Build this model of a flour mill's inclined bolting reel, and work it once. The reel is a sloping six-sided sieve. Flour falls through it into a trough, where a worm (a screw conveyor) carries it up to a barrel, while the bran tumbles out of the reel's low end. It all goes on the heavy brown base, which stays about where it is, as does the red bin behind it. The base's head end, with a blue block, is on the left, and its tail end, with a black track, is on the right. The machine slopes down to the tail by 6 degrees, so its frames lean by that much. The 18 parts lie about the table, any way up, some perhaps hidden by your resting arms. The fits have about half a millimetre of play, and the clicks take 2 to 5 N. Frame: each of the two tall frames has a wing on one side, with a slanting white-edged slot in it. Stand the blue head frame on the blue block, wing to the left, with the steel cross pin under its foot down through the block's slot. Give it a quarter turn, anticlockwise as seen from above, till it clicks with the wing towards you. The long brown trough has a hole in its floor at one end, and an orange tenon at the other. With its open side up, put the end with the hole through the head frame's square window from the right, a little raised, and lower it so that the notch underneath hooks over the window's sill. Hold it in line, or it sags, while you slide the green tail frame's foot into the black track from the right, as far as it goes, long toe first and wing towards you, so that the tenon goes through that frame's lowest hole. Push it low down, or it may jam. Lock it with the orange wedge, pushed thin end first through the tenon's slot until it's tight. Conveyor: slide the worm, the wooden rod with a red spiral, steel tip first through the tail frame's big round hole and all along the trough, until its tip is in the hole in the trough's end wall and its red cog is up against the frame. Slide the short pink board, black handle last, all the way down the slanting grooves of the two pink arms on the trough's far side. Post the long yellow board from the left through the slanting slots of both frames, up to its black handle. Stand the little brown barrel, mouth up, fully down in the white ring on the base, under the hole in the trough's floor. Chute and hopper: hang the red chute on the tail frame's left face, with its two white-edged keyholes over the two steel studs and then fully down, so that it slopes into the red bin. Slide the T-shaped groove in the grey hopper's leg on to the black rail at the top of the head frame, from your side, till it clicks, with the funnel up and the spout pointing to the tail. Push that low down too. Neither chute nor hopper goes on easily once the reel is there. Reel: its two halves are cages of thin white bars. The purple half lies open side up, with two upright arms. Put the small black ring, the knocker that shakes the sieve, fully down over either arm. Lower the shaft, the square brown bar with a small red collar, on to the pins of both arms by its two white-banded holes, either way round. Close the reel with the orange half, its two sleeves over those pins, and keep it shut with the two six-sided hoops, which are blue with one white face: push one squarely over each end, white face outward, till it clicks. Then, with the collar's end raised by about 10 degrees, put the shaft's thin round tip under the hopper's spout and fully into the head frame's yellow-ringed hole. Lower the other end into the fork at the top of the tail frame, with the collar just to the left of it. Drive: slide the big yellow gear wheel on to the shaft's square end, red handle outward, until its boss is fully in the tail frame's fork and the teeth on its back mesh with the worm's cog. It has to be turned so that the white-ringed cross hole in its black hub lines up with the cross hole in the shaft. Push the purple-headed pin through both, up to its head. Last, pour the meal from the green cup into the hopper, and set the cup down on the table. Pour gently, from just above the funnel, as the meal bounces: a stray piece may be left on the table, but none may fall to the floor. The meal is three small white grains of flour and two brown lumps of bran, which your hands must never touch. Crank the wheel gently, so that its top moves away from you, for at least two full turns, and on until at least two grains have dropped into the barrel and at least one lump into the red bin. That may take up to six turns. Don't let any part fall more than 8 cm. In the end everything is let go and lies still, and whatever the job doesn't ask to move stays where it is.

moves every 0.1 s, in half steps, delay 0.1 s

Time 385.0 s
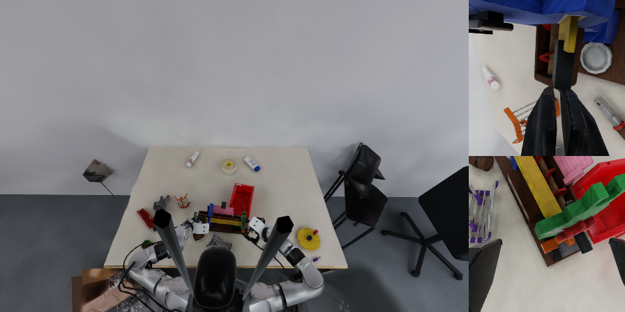C549 R516732338436562546551489586082e566690278 L454737351518570569492571430005e413698290

L502500498
hold
hold
hold
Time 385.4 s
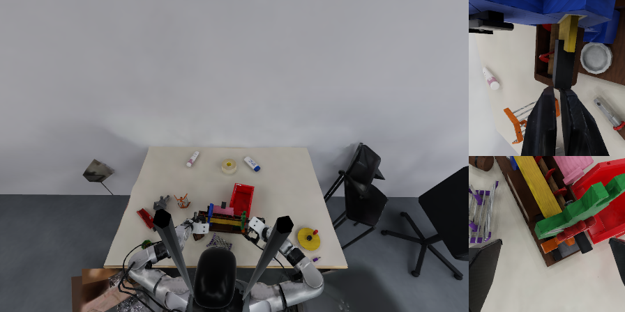C549 R516732338436562546551489586082e566690278 L454737351518570569492571430005e413698290

hold
L500498498500506500500
L498498494500510500500
L502500496500508498500
L504502498
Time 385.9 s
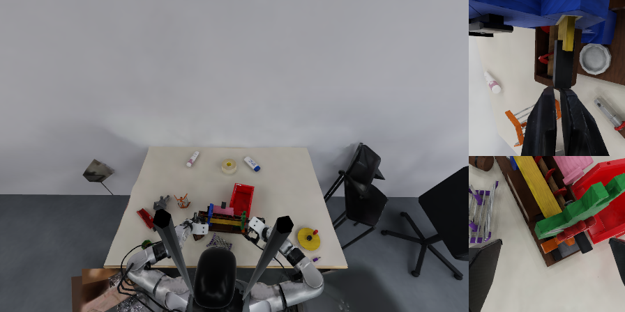C549 R516732338436562546551489586082e566690278 L455736350522569568489571431005e413698289

L506502500
L510504497
L514504497
L518504495
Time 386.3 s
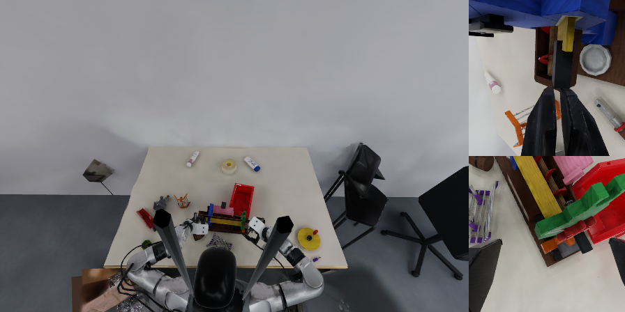C549 R516732338436562546551489586082e566690278 L454736351521569569491572431005e413698289

L522504495
L522504495500506500500
L522504495500508500500
L500500500500500500500
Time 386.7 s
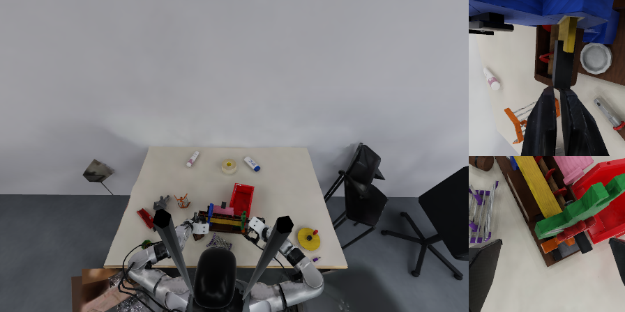C549 R516732338436562546551489586082e566690278 L454736351518569570492572431005e413698290

hold
L502500498
hold
L500500498500504500500
L496500498500506500500
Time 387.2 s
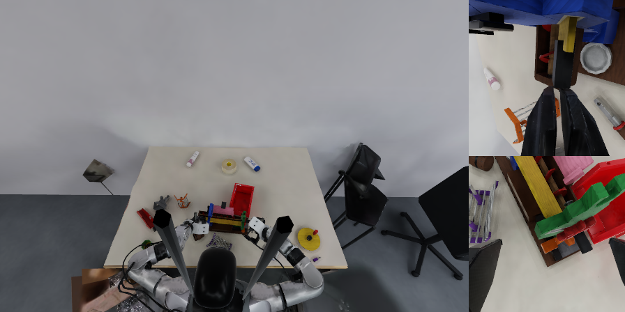C549 R516732338436562546551489586082e566690278 L454736351519569569492572431005e413698290

L498500498500508500500
hold
L502502500
L506502500
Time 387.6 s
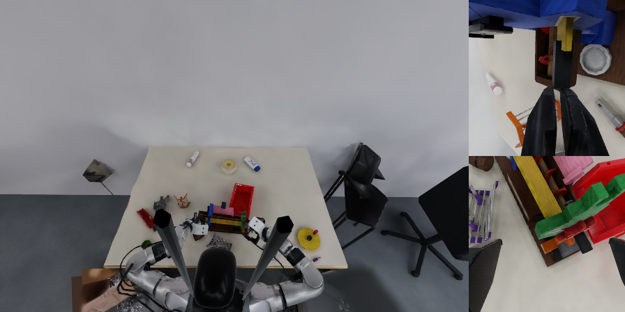C549 R516732338436562546551489586082e566690278 L455736350522569569489572431005e412698289

L510502499
L514502497
L518504497
L522504497
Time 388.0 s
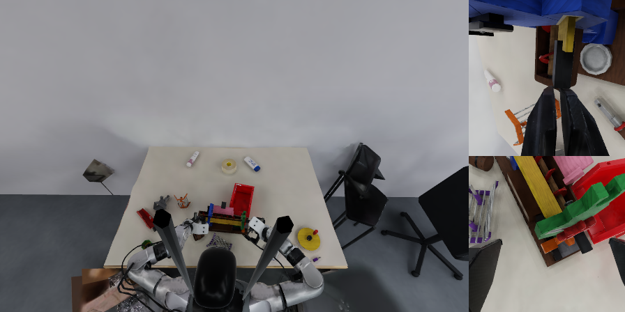C549 R516732338436562546551489586082e566690278 L454736351519569569491572431005e413698290

L518502495498506500500
L520502495498508498500
L520502495498508498500
L520502495500508498500
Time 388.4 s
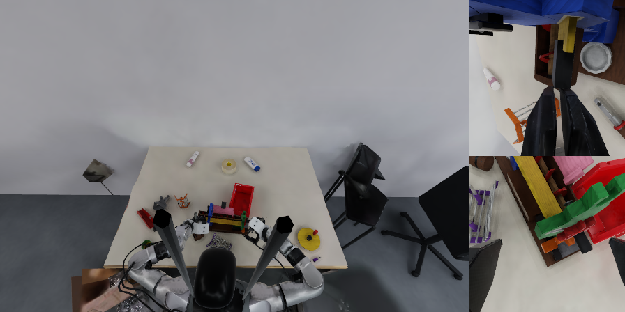C549 R516732338436562546551489586082e566690278 L454736351518570569491571430005e413698290

L518502495500508498500
L520502495500508498500
L520502495500508498500
L520502495500508498500
L514502495500506498500
L510500497
L508500498500504500500
L504500498500502500500
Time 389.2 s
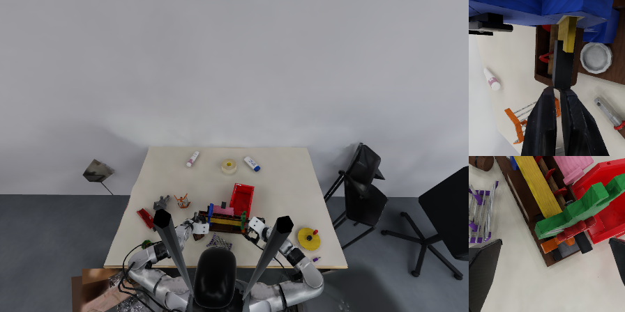C549 R516732338436562546551489586082e566690278 L454736351519570569491571431005e413698290

L500500500
L496500500500498500500
hold
hold
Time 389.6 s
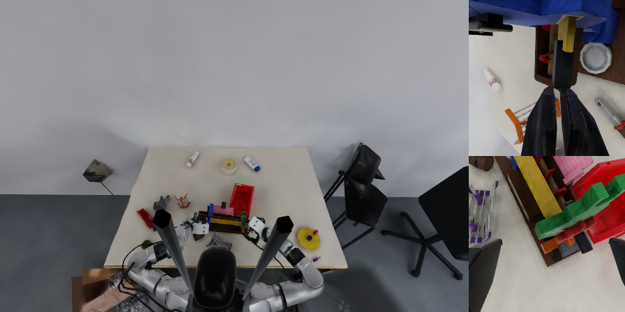C549 R516732338436562546551489586082e566690278 L454736351519570569491572431005e413698290

hold
hold
R497478476503494490460
R491456450507488480460
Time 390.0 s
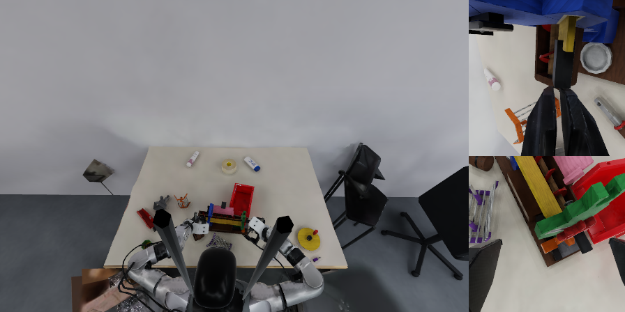C549 R516731337437563546550488586070e566689278 L454736351519570569491571431005e413698290

R482450463515486471461
R473462489519488471480
R471480516523492473492
R475488527527494473500
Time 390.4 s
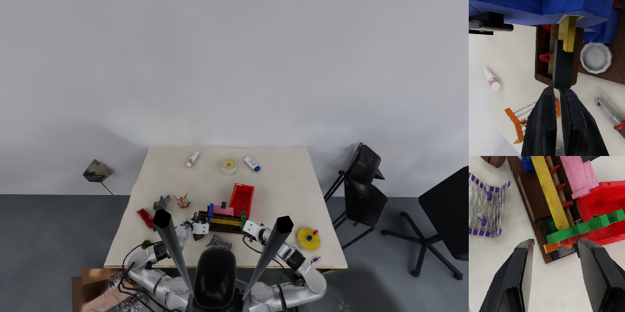C549 R511722334443567548539471587031e565686278 L454736351519570569491571431005e413698290

R467500524529488474500
R463506520531486476500
R463516516531484480500
R465522514531484482500
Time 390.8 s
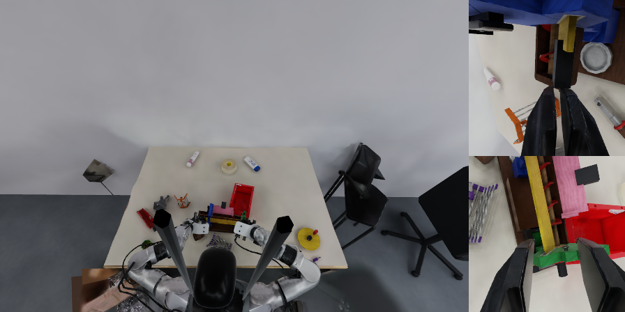C549 R504722337447565555527452583031e563689285 L454736351519570569491571431005e413698290

R475530519535486484500
R487538521535490486500
R495530516526494491500
R498522506520494495500
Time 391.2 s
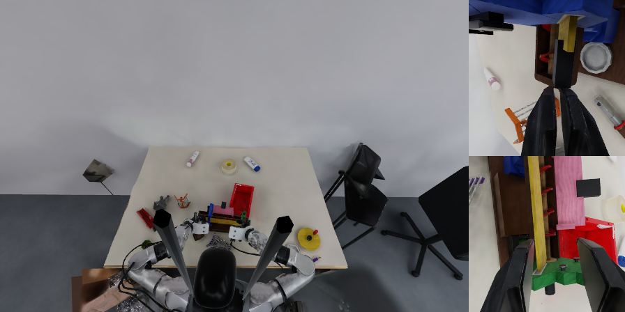C549 R502728340449559563518435574031e562693288 L454736351519570569491571431005e413698290

R500522500516494497500
R502524498514494497500
R502518500514494497500
R502516498512496497500
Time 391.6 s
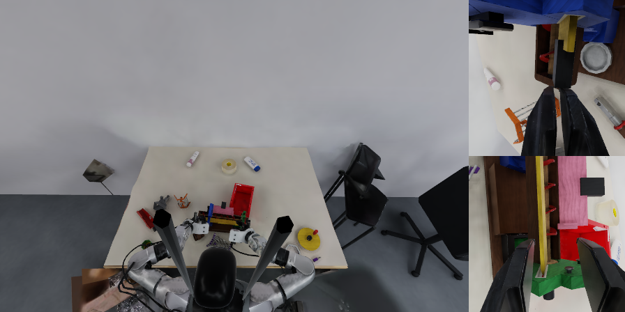C549 R502731340448554566515430570031e563695288 L454736351519570569491571431005e413698290

R502516498510496497500
R502518498510496497500
R500516498508496498500
R502510500506498498500
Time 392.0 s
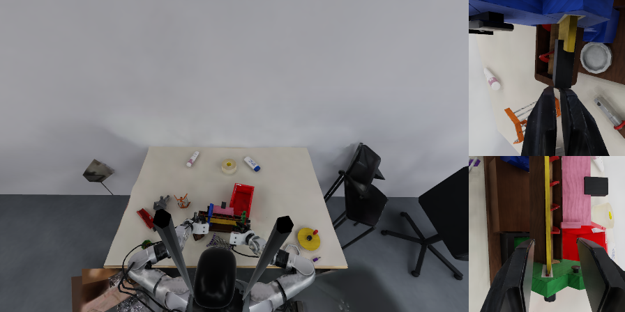C549 R502734340447551568513426566031e563696287 L454736351519570569491571431005e413698290

R500506498
R498504496
R498504498
R498504498
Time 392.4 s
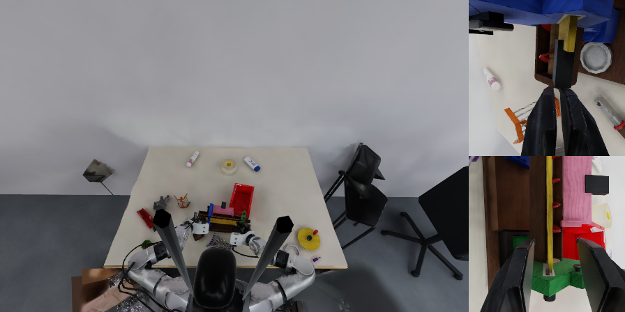C549 R503734340447550568513425565031e563697287 L454736351518570569491571431005e413698290

R498504496
R498502498
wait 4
R490508509
R485514515
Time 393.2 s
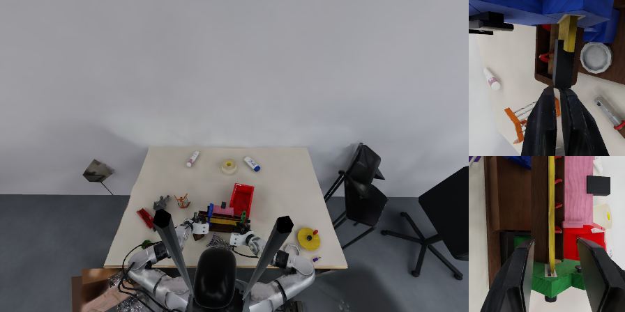C549 R502735340447551568512425565031e563698287 L454736351518570569491571431005e413698290

R487514519
R495510522
R495508520
R493508518
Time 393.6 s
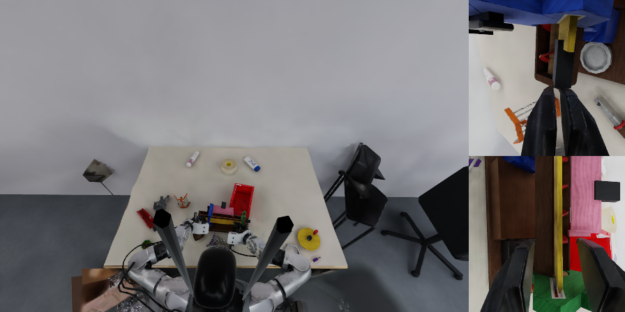C549 R499738342446551567512426566031e561700290 L454736351518570569491571431005e413698290

R495506514
R495504514500500498483
R495502516500500498483
R495504514500500498490
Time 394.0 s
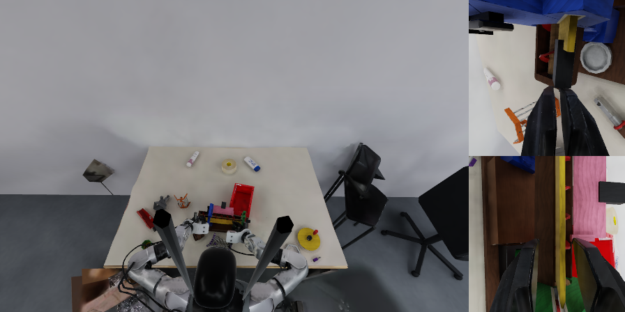C549 R498739344447552567511426566016e559702292 L454736351518570569491571431005e413698290

R499502510
R500498506
R500496506502500500485
R500494504502500500485
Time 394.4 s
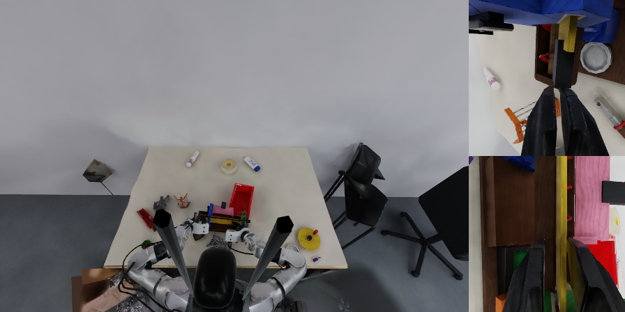C549 R497739346447551568511425565006e558702293 L454736351518570569491571431005e413698290

R500500500500500500495
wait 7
R500500498
R498500498498502500497
R498500496
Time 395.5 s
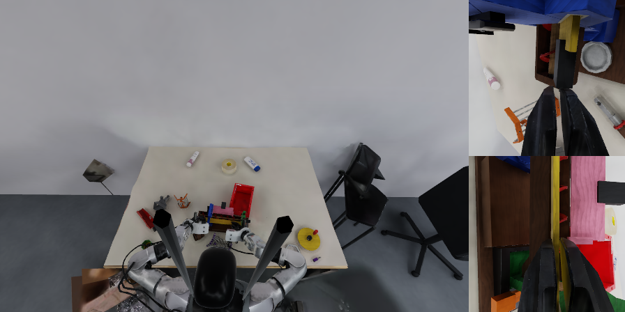C549 R497739346447551568511425565004e558702293 L454736351518570569491571431005e413698290

R500498498500504500497
R500498498
R502498498
R502498498500502500497
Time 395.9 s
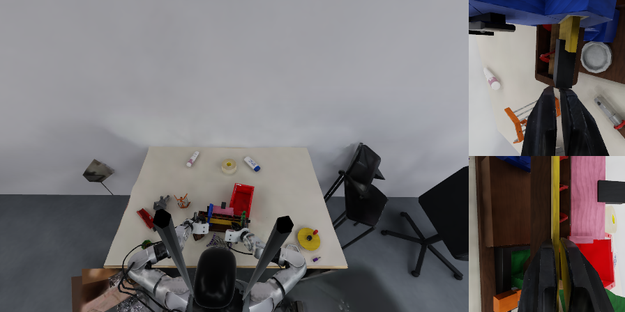C549 R497739345449551569512425565004e558702293 L454736351518570569491571431005e413698290

hold
R504498500
R504498500
R506498500
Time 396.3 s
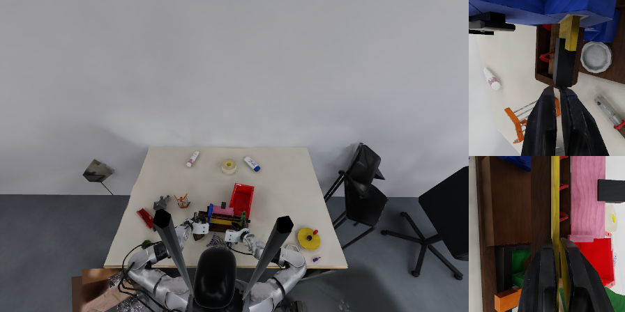C549 R498739345449552569513425565004e558702293 L454736351518570569491571431005e413698290

R506500500
R508500500
R508500500
R506500500
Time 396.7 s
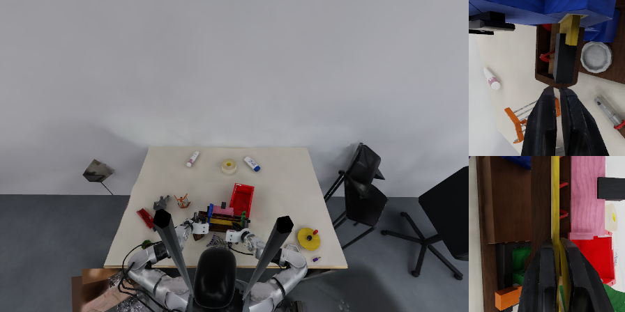C549 R498739345449551569513425565004e559702293 L454736351518570569491571431005e413698290

R500500500
hold
hold
hold
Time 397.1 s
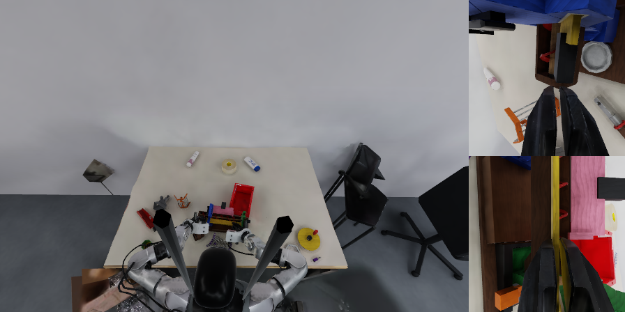C549 R498739345449551569513425565004e559702292 L454736351518570569491571431005e413698290

hold
R502500500
R504500500
R506500500
R506500500
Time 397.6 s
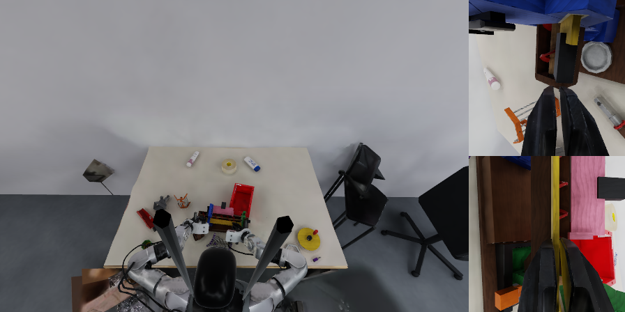C549 R498739345449551569513425565004e559702292 L454736351518570569491571431005e413698290

R500500500
hold
hold
hold
